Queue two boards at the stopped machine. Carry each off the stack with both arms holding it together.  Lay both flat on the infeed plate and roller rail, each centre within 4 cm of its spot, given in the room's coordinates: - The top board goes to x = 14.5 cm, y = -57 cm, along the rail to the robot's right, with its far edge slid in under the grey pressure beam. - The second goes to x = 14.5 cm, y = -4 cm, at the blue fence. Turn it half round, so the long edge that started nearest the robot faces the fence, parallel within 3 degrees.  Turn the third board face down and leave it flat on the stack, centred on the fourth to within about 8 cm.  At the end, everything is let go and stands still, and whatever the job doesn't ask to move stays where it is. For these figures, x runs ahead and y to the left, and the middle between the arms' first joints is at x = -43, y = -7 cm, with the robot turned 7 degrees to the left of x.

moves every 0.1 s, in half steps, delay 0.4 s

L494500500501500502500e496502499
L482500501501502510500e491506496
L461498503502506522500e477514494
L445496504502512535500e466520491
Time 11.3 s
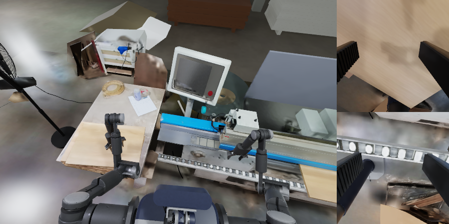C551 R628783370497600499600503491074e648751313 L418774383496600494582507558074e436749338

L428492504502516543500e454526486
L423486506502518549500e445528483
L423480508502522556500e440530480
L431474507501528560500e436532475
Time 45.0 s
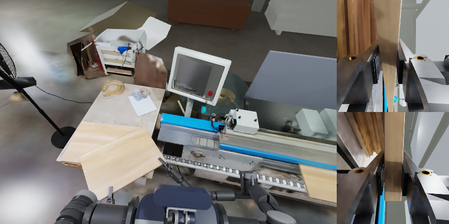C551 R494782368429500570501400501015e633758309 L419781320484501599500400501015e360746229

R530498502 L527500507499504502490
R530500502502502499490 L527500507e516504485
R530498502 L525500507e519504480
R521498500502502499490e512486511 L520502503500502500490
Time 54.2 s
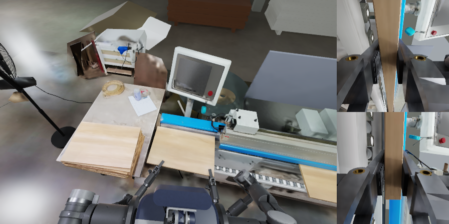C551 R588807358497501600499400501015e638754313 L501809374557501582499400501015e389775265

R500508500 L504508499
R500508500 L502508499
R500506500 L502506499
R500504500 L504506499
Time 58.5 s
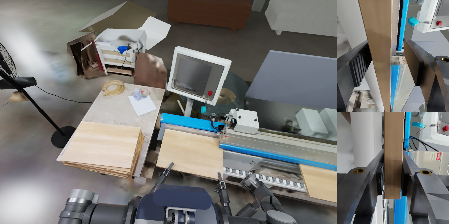C551 R608814354496499600499400499015e649754307 L522813371557499582498400500039e408779267

R531500493 L477506498
R531500493 L477506498
R532500495 L477504498
R532500495 L477504498
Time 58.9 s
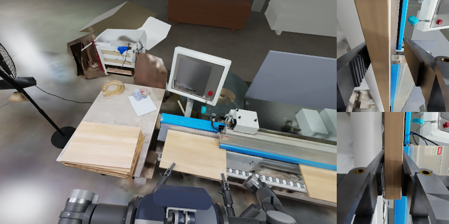C551 R614814353496499600499400499015e652753306 L523812371557499582498400499039e409779267

R532500495 L477504498
R531498493 L477504498
R531498493 L479504498
R532500495 L479506498
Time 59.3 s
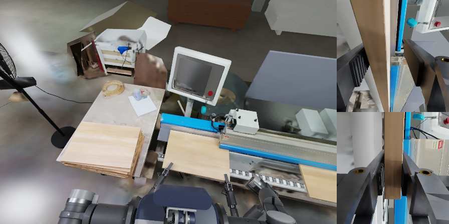C551 R620814351496499600499400499015e656752305 L517812371557498582498400499039e404778267

R532500495 L477506498
R531498493 L477504498
R531500493 L477504498
R532500495 L477504498
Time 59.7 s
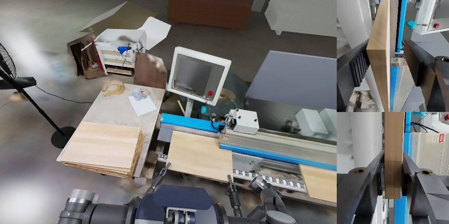C551 R626814350497499600499400499015e659750304 L513812371557498582498400499039e400777266

R532500495 L477504500
R531500493 L477504498
R531498493 L477506498
R531500493 L477506498
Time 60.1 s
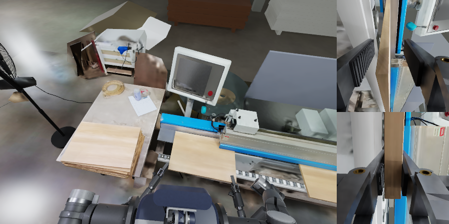C551 R631814349497499600499400499015e661749302 L509812371557499582498400499039e397777266

R532500495 L477504498
R532498495 L477504498
R531498493 L477504498
R531500493 L477504498
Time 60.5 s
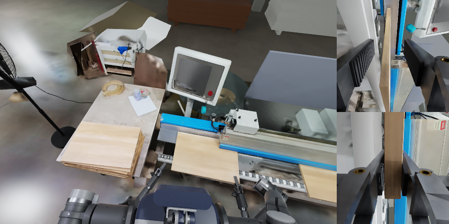C551 R638814348497499600499400499015e665748301 L504812371557499582498400499039e392775266

R531500493 L477506498
R531498493 L482496501
R531500493 L487486504499502504500
R532500495 L487482506e469488507
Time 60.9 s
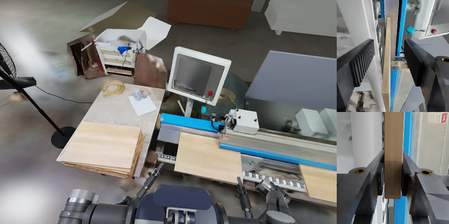C551 R643813347497499600499400499015e667747299 L499812371557499582498400499039e389774266

R532498495 L485482504499502504500e469488507
R531498493 L488482503497504505500
R533500492e518496482 L487480504
R531500493e516496483 L487482504499504502500
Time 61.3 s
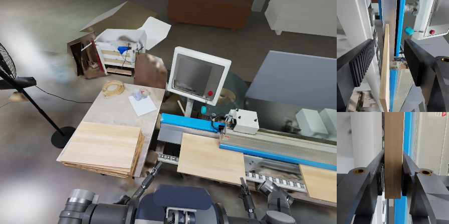C551 R648813345496499600499400499015e669746298 L496810372558499582499400500039e385773266

R534498494 L487482504
R532498495 L485482506499504504500
R531498493 L487482506
R531498493 L487480506499502504500
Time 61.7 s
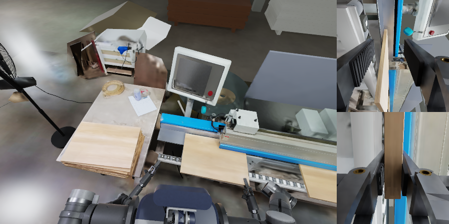C551 R654813344496499600499400499015e672744296 L494805373560501580500400501039e380771266

R531500493 L487480506
R531500493 L487480504499504502500
R531498493 L487484504
R531498493 L485482506499504504500
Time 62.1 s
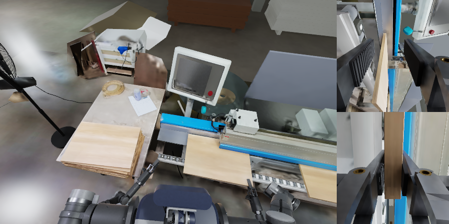C551 R660813343496499600499400499015e675743294 L492801374561503579501400503039e375768267

R531500493 L487482504
R531500493 L487480506499502504500
R531498493 L487482506
R531498493 L487480506499504502500
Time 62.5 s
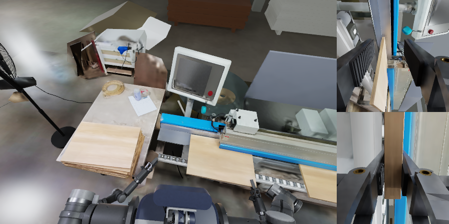C551 R666813342496499600499400499015e676742292 L489797375563505577503400504039e371766267

R531498493 L487482504
R531500493 L487484504499504504500
R529500494 L487482504
R531498493 L485480506499502504500
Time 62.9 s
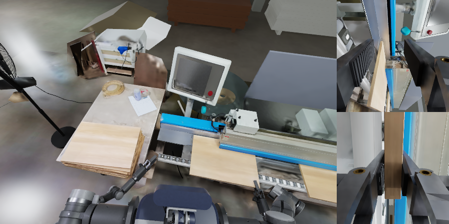C551 R672813341496499600499400499015e678742290 L487792376564507576504400506039e367764267

R531498493 L487482506
R531498493 L487480506499504502500
R531500493 L488482503e479484508
R531500493 L485480506499504504500
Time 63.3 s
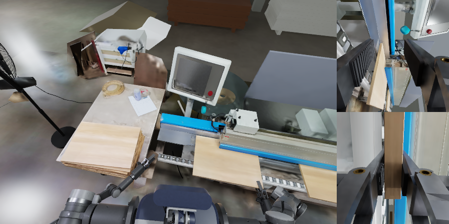C551 R678813340496499600499400499015e679741287 L484788378566509575506400507039e363761268

R529498494 L487482506
R529498494 L485480506499502504500
R531500493 L487482504
R531498493 L487480506499502502500
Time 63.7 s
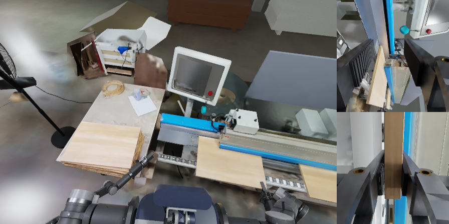C551 R684813338496499600499400499015e680741285 L481784378567511573507401508039e360759269

R531498493 L489482505499504502500e479482514
R531498493 L487480506e477480515
R529498494 L487482506499504504500
R529498494 L488482503499504504500
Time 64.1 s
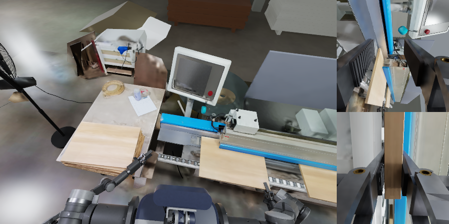C551 R689813337496499600499400499015e681741283 L479779380568512572508401509039e357757269

R531498493 L487480506501504504500
R531498493 L487482506
R531500493 L485482506499504504500e487486506
R529500492 L487482506
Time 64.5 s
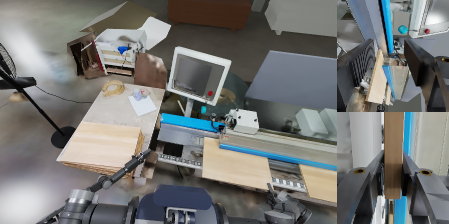C551 R695813336496499600499400499015e682742281 L476775381570514570509401511039e353753271

R529498492 L484476511502502506500
R517500495 L493490504
R515498496 L496496501
R519498494
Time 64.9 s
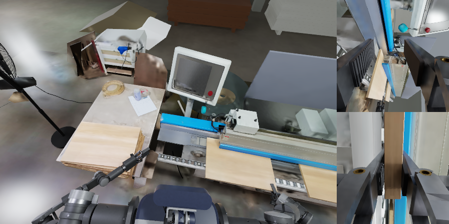C551 R701813335497499600499400499015e682742278 L474771382572516568510401513039e350750273

R522498496
R520500496
R517498495
R515498496
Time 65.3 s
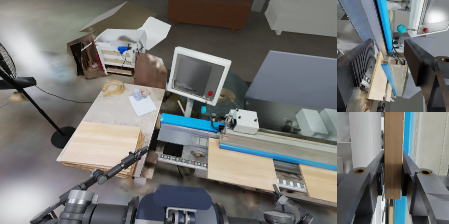C551 R705813334497499600499400499015e682743276 L473768383572517567512401512040e349748274

R514498498
R513498496
R512500497
R512500497
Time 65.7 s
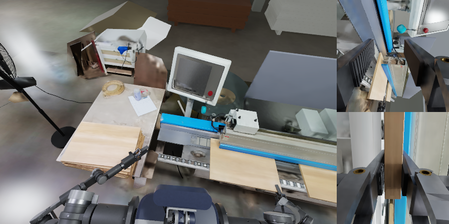C551 R709813333497499600499400499015e682744273 L473768383572517567512401512040e349748274

R510498497
R510498497
R508500500
R508498498
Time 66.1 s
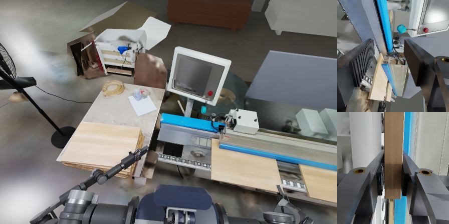C551 R711813333497499600499400499015e682745272 L473769383572517567512401512040e349748274

R508498498
R508500498
R506498498
R506498498
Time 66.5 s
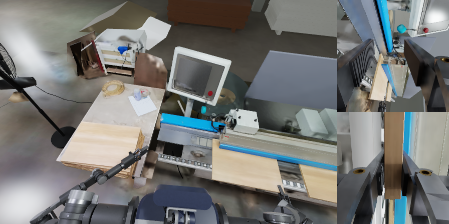C551 R713813333497499600499400499015e681746271 L473769383572517567512401512040e349748274

R506500500
R508498500
R506498498
R506500498
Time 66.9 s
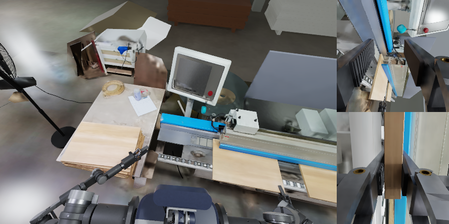C551 R714813333497499600499400499015e681746270 L473769383572517567512401512040e349748274

R506498498
R506498498
R506498498
R504498499
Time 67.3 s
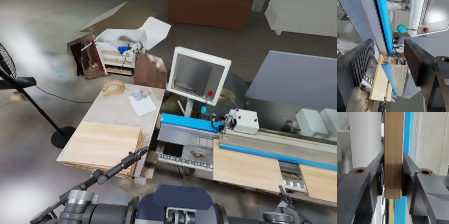C551 R715813332497499600499400499015e681747269 L473769383572517567512401512040e349748274

hold
hold
hold
R502500499502500501540
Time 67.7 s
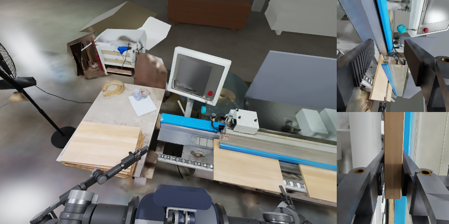C551 R716813332497499600499400499015e681747269 L473769383572517567512401512040e349748274

R502500499502500501540
R500500500500500500539
R498502501498500501520
R500500500500500500506
hold
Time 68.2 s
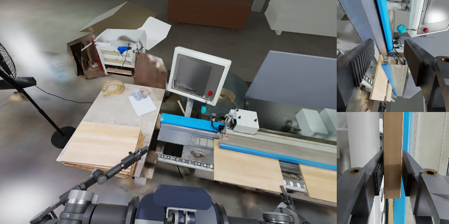C551 R717813332497497600499400497030e680748268 L473769383572517567512401512040e349748274

hold
hold
R497502488
R493502477
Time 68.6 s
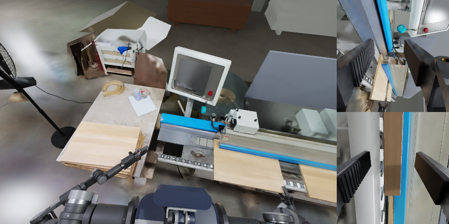C551 R717813332497497600499400497058e680748268 L473769383572517567512401512040e349748274

R494502471
R494502471
R494502471
R496502480
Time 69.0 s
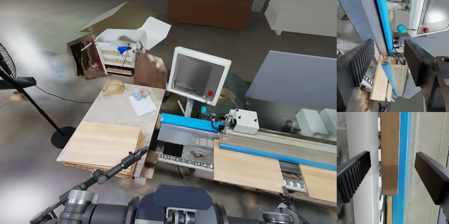C551 R717812331497497600499400497058e680748267 L473769383572517567512401512040e349748274

R496502480
R495502474
R494502471
R494502471
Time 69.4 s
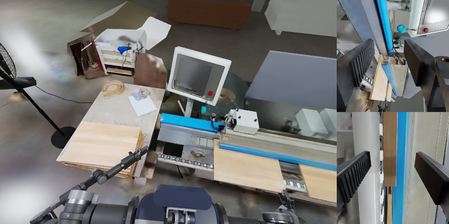C551 R715812326497497600500400497058e680749265 L473769383572517567512401512040e349748274

R495502470
R496502480
R474468495
R450434508
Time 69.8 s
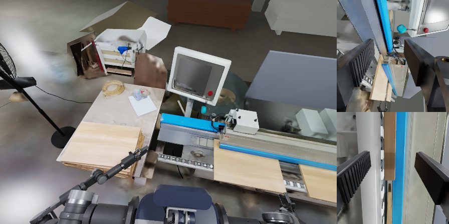C551 R714812321497497600499400497058e680749263 L473769383572517567512401512040e349748274

R452414520
R449414519
R449414519
R449416517
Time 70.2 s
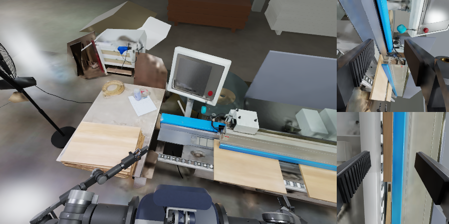C551 R708807317497497600499400497058e684743267 L473769383572517567512401512040e349748274

R447416518
R447416518
R472450510
R495486504e508482500
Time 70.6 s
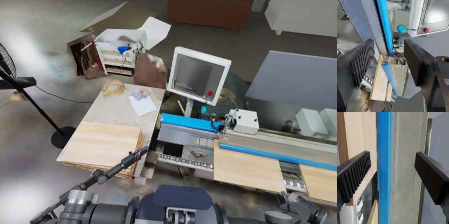C551 R697792319497498600499400498058e691728279 L473769383572517567512401512040e349748274

Re505492494
hold
hold
hold
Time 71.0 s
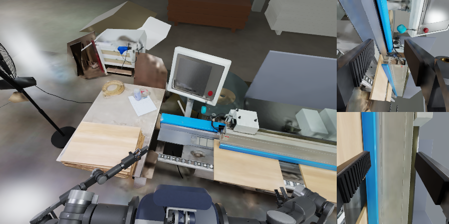C551 R689779322497497600500400497058e694718285 L473769383572517567512401512040e349748274

L492502502e489484512
L471506508499502504500e464454527
L442510515501502512500e442418538
L412510521503500516500e434392532
L397514519498498515500e438382522
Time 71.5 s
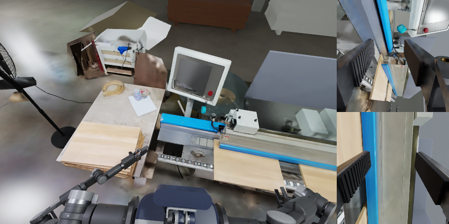C551 R689779322497497600500400497058e695717284 L472769383572517568511402513040e346745275

L399508517500496515500e449392511
L427502513501496510500e470426503
L469504507e487470500
L492500502
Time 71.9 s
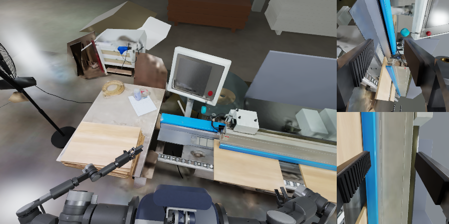C551 R689779322497497600500400497058e695717284 L460770385571522567517402514040e338732280

hold
hold
hold
L492504500498500501500e495486506
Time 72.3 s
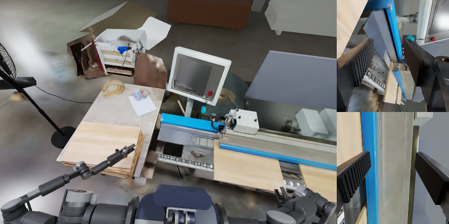C551 R689779322497497600500400497058e695717284 L448771387568526568523404514040e331718282

L469512501494500502500e490464507
L437520504491498505500e482440503
L410524505490496509500e480426495
L395522505490492507500e482424487
L401516504490492507500e487434483
L430512502493494504500e492458486
